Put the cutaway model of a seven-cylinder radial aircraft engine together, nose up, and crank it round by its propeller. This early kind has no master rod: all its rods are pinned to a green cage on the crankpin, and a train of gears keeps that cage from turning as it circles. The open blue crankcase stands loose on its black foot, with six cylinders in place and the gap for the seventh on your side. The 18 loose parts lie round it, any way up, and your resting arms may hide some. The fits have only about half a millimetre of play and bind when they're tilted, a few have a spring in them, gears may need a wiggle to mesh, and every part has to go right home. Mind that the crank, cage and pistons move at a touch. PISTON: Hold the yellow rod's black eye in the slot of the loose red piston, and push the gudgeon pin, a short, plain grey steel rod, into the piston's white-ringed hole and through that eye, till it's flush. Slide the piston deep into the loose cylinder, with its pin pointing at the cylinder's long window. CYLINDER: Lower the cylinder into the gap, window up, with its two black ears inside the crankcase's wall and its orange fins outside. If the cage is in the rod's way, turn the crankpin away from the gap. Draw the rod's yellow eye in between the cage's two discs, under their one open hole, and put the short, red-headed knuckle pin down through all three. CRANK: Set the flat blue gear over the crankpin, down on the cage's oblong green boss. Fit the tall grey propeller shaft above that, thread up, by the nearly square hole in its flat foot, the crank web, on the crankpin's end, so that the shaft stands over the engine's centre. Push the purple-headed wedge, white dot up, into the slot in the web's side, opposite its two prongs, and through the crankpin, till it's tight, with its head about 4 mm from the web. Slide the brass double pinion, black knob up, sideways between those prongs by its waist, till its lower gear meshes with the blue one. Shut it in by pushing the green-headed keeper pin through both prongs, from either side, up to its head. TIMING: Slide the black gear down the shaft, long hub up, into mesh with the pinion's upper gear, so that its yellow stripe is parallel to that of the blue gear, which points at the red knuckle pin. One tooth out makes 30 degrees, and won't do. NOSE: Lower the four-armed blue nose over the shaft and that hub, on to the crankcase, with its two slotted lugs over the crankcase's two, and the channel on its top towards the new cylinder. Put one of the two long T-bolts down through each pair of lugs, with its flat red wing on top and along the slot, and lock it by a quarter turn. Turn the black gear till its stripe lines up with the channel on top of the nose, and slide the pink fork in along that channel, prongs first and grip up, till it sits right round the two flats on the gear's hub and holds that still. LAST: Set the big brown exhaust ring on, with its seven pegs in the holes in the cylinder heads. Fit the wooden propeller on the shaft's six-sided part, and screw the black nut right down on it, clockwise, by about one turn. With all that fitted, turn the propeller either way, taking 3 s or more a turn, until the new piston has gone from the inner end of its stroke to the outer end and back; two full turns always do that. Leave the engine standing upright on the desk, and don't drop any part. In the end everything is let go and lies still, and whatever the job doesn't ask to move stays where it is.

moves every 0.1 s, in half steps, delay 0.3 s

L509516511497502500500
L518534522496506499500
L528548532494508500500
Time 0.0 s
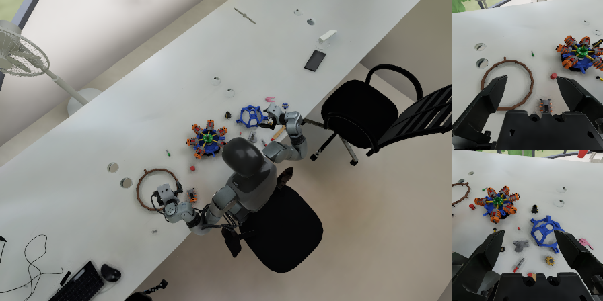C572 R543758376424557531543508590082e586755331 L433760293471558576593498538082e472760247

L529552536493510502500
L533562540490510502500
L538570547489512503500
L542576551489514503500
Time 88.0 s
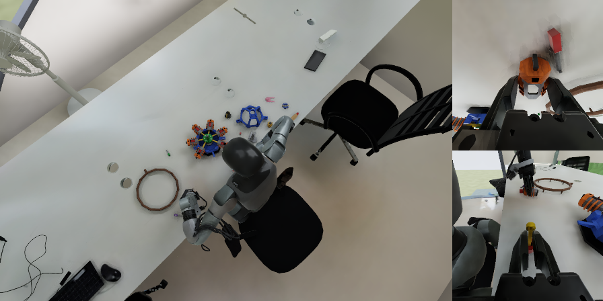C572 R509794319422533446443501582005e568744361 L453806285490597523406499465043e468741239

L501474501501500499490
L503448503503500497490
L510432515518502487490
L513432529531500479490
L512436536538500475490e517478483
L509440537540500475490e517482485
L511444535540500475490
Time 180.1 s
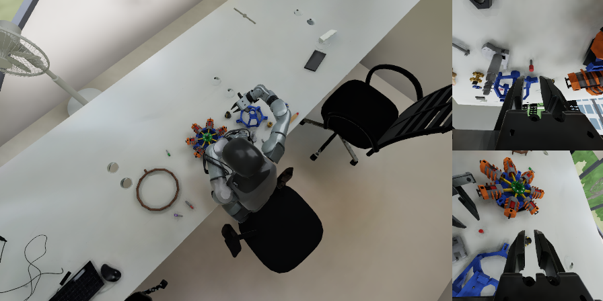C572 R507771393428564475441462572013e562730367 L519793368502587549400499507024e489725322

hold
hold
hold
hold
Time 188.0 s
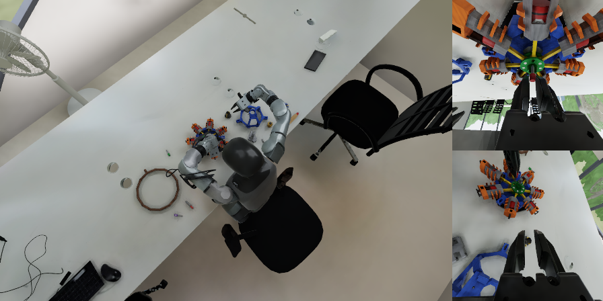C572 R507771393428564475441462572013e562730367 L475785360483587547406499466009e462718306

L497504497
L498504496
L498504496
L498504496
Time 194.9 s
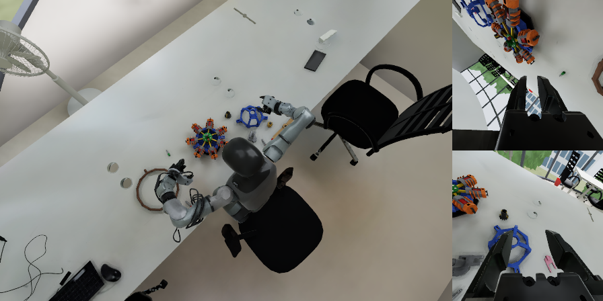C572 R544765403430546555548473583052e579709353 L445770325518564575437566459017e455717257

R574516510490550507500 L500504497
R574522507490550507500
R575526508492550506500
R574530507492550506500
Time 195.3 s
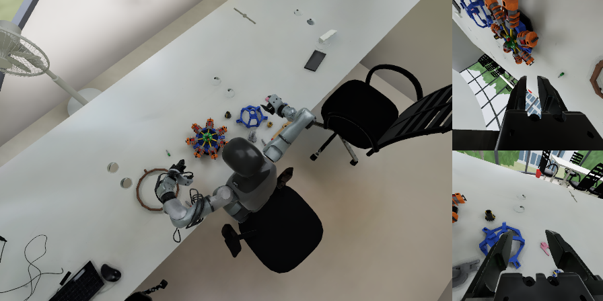C572 R553766406444543571571481568052e579708352 L445771324518565574438566458017e455717257

R569534505490546504500
R565536501490542504500
R561538500492538503500
R554538496494536497500
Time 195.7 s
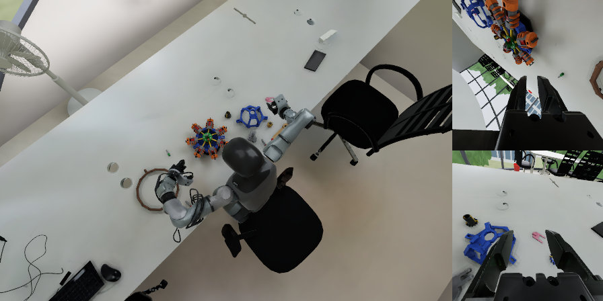C572 R563770408463543582588488546052e579710353 L445771324518565574438566458017e455717257

R539528493494522494500
R532518489496512493500
R521510490497504494500
R518510490496502496500
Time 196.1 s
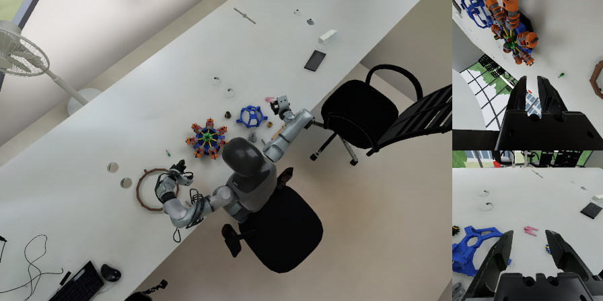C572 R569774410478544587595491529052e580713354 L445771324519565574438566458017e455717257

R515508493496502496500
R514508491496502496500
R513508493
R510504496
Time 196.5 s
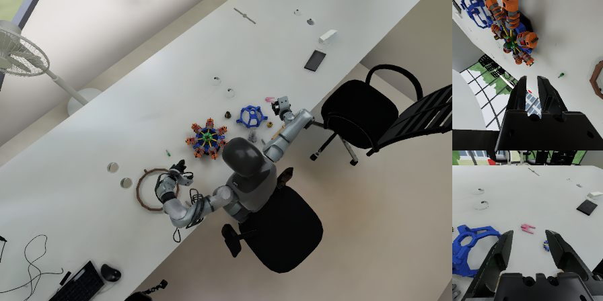C572 R569775409479544587596491528052e580714354 L445771324519565574438566458017e455717257

R504500498
hold
hold
hold
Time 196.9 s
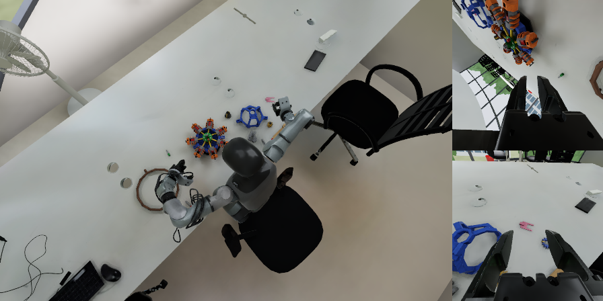C572 R571776408481546587596489527052e580714354 L445771324519565574438566458017e455717257

R505482491510494490500
R512466481516490480500
R511450469522484477500
R506448462522484480500
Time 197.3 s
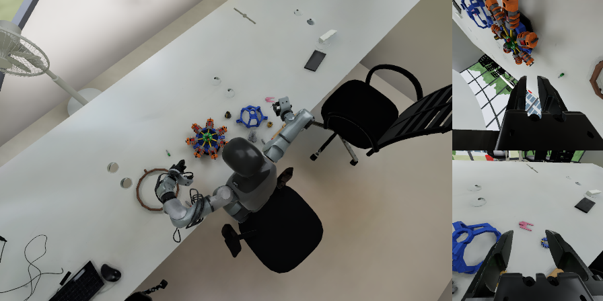C572 R572775408482546587596487527052e580713353 L445771324519565574438566458017e455717257

R499466472515488490500
R495486485507494498500
R497498494
R501502496
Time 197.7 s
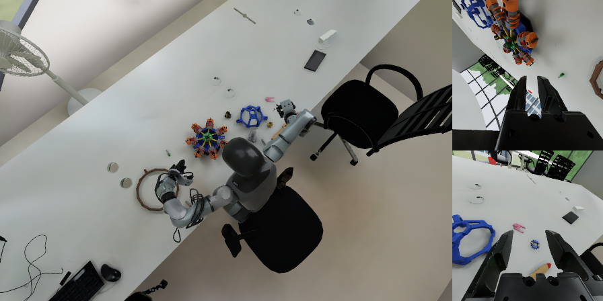C572 R574767403480537591590471532052e580710352 L445771324519565574438566458017e455717257

R500504497
R500504497
hold
hold
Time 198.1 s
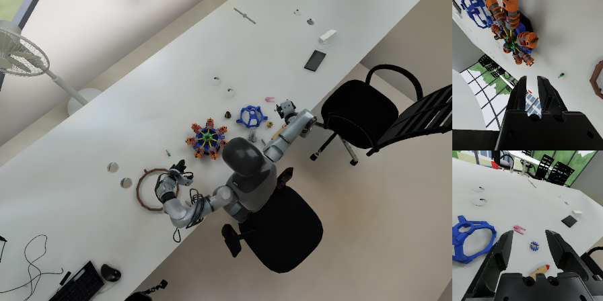C572 R574766403479536591590471532052e580710352 L445771324519565574438566458017e455717257

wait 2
R507520504496508504500
R516538510495516509500
R526554516492524512500
R532554522495528511500
R532552522496528513500
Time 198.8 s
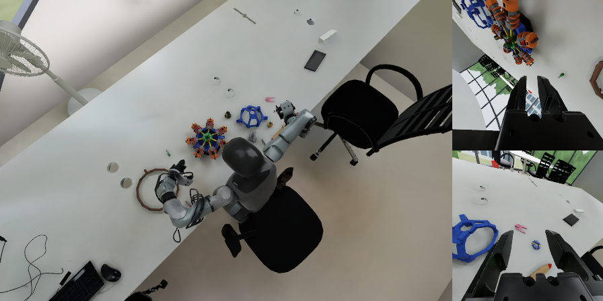C572 R574770402481538590592475530052e580713353 L445771324519565574438566458017e455717257

R530548523496526513500
R530542523497526511500
R519536529499524513500
R493528545506520520500
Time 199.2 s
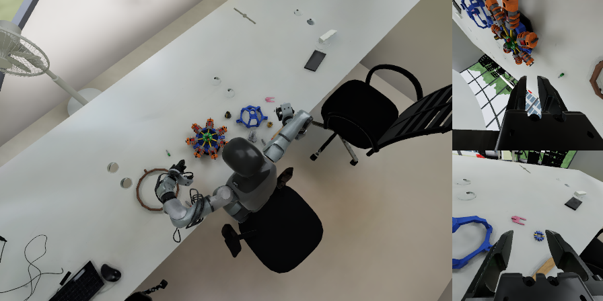C572 R579782404491543590597484517052e581721355 L445771324519565574438566458017e455717257

R497528544505520518500
R508540541500524517500
R518548536498528517500
R522550535496528516500
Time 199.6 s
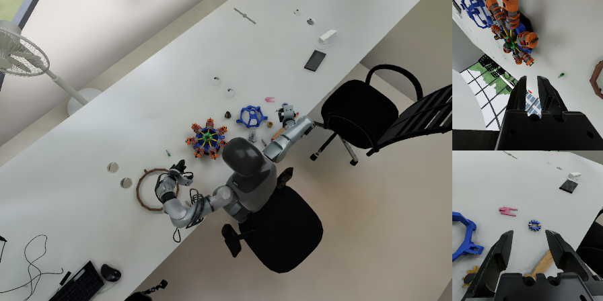C572 R583791406502547588600491503052e585729351 L445771324519565574438566458017e455717257

R526548531496526513500
R519524524499516507500
R510504518502508504500
R503490514
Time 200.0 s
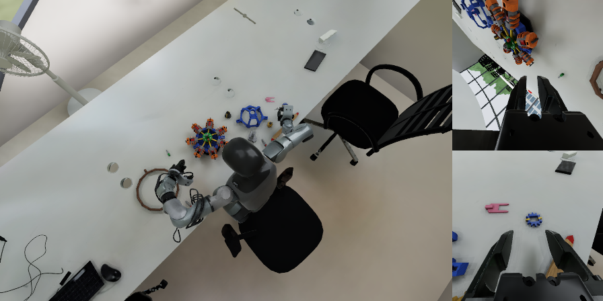C572 R587802409512551585599499487052e587737348 L445771324519565574438566458017e455717257

R500490511
R500494508
R500494508
R502494507
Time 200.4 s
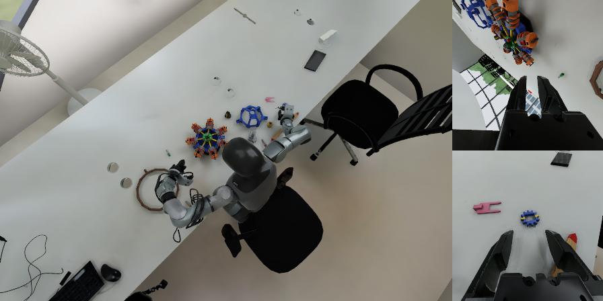C572 R588803410513552585599501484052e586741347 L445771324519565574438566458017e455717257

R499496504
hold
hold
hold
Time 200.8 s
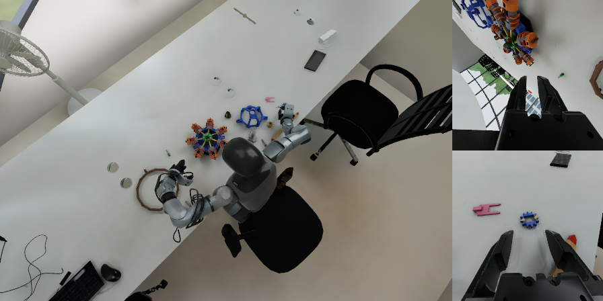C572 R588803411514551585599501483052e586741347 L445771324519565574438566458017e455717257

R502500507
R503502514
R506502517500502500500
R506506514
R506506511500504500500
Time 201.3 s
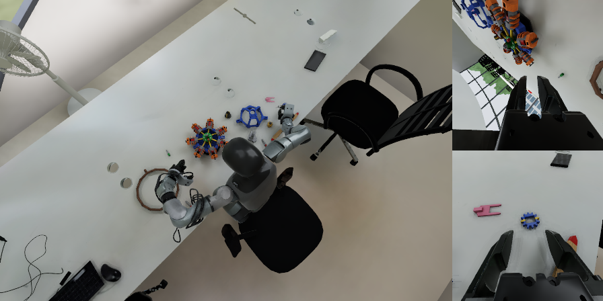C572 R588802412513551585599501484052e586741348 L445771324519565574438566458017e455717257

R503504508e501518487
R504504507e502518486
R502500510
R503498514
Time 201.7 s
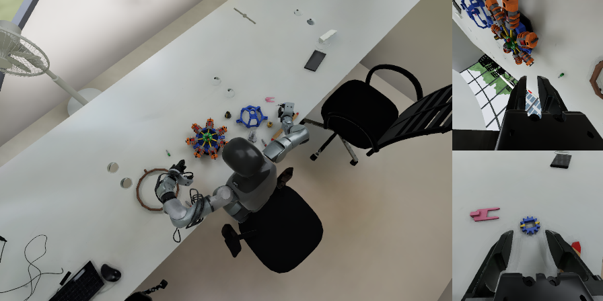C572 R588804415515551585598503481052e585743348 L445771324519565574438566458017e455717257

R502502510
R502504510
R503504508e498518490
R500504506e498520487
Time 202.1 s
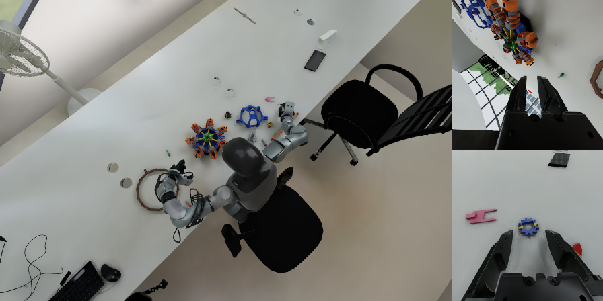C572 R589804416516551585598502481052e585745346 L445771324519565574438566458017e455717257

R500500508
R504498510
R503502508
R499504507
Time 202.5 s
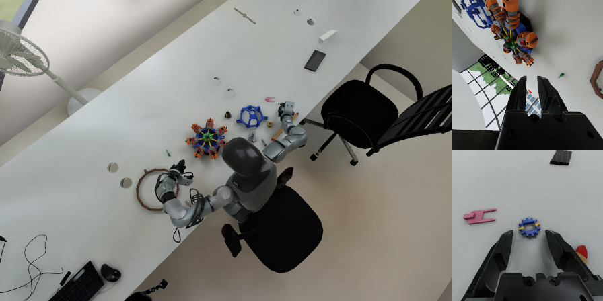C572 R589805417515551585598502481052e584748346 L445771324519565574438566458017e455717257

R499504507
R499506507
R500506503
R500506500e497512494
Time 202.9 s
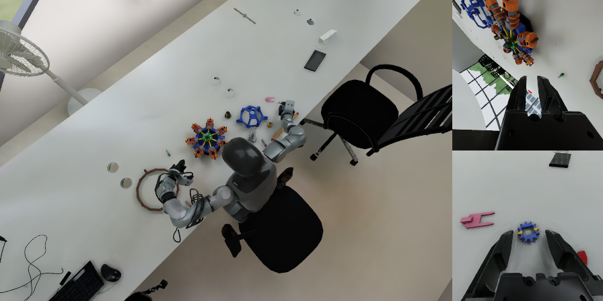C572 R590805419516551585598502481052e583749346 L445771324519565574438566458017e455717257

R499504499e498510493
hold
hold
hold
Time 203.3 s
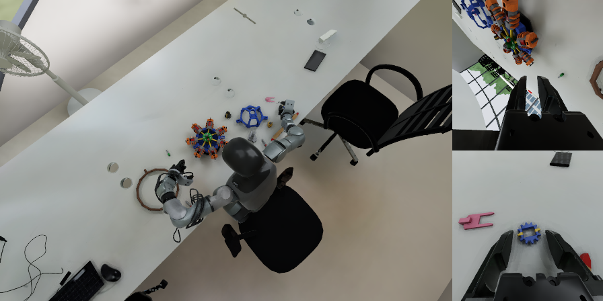C572 R590805419515551585598503481052e582750346 L445771324519565574438566458017e455717257

R501502499500502500460
R500502500500502500460
R500500500500500500460
R500500500500500500463
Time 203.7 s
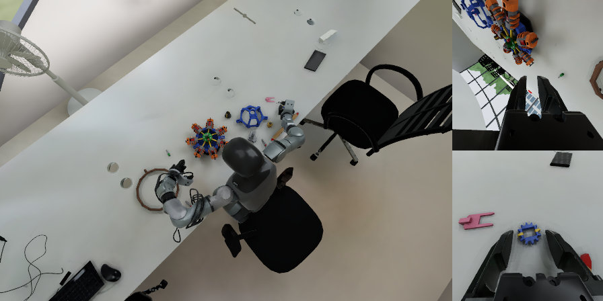C572 R590805419515551585598502481040e582750346 L445771324519565574438566458017e455717257

R497500500500500500463
R497500500500500500463
hold
hold
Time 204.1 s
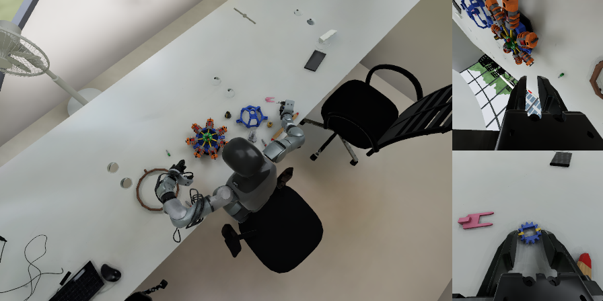C572 R590805419516551585598502481038e582750346 L445771324519565574438566458017e455717257

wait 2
R499476499
R497452497
R479436496499492504490
R460434492499486510490
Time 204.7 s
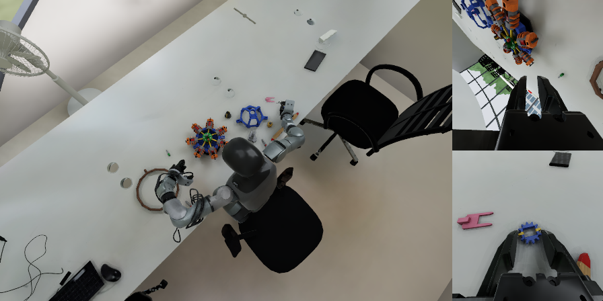C572 R590805419516550585598501481038e584748345 L445771324519565574438566458017e455717257

R445436489498480514490
R440438487498480514490e526452478
R433440486499478516490e522462474
R430438486499474516490
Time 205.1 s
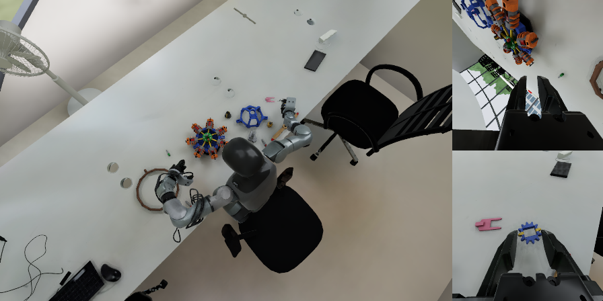C572 R588794417510553584599500488038e589739343 L445771324519565574438566458017e455717257

R408430478499462516490
R385428467498452520490
R362432457498442523490e512468476
R350436451499438524490e509486479
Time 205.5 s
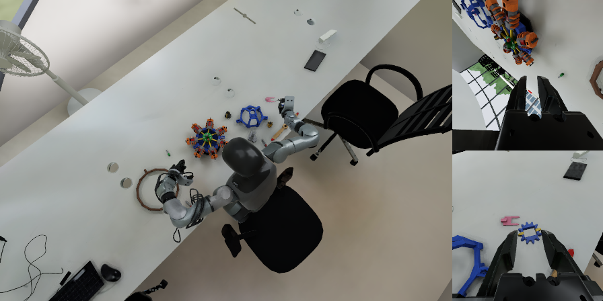C572 R578785412495556583600506502038e593731339 L445771324519565574438566458017e455717257

R350448446500434520490
R353460440500432514490
R354472436502432513490
R357482433503432511490
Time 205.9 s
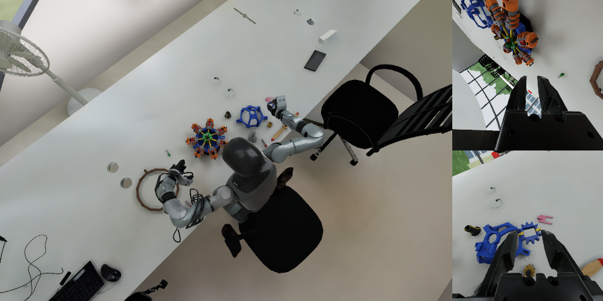C572 R555776403460556573592519536038e594725338 L445771324519565574438566458017e455717257

R364492434506436508490e480520539
R375500436506442506490e474524544
R392512439504448501490
R407520439503452497490
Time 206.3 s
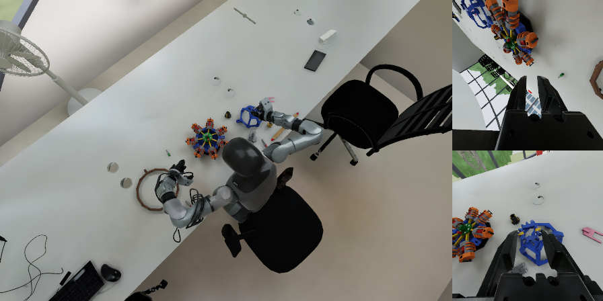C572 R530772393431551551568523570038e592725343 L445771324519565574438566458017e455717257

R417522443503458497490
R422524445504460496490
R418528444506460494490
R412528444507458493490
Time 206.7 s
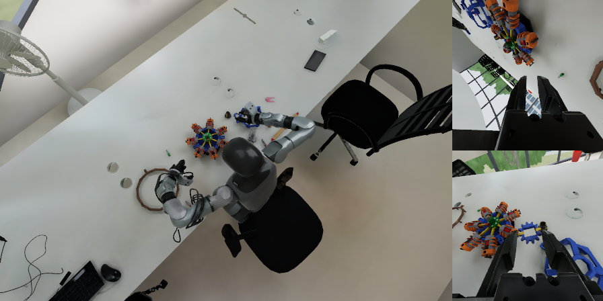C572 R510772384417546531544519588038e586730351 L445771324519565574438566458017e455717257

R404530441511454491490
R401530439514452488490
R411530446515458490490
R424526455515464490490
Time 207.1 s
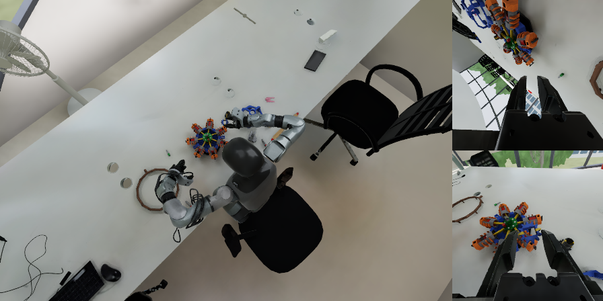C572 R493773375411545511519514597038e576739357 L445771324519565574438566458017e455717257

R435522463514470491490
R437514468514472494490e432524510
R461508480508484497490e458518504
R481500493506492500490
